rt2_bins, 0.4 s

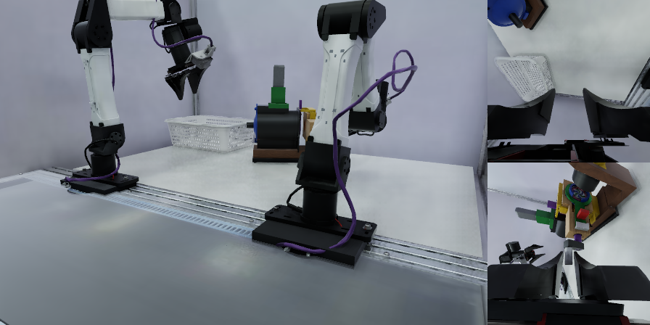R 407 -180 154, 69 71 -10, 15 -28 -95, 23. L 299 247 240, 23 -27 -94, -96 12 -27, 61. Camera -598 -497 284, 83 50 -23, 51 -86 0

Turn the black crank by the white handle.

0 127 126 128 127 127 127 108 128 128 128 128 128 128 74
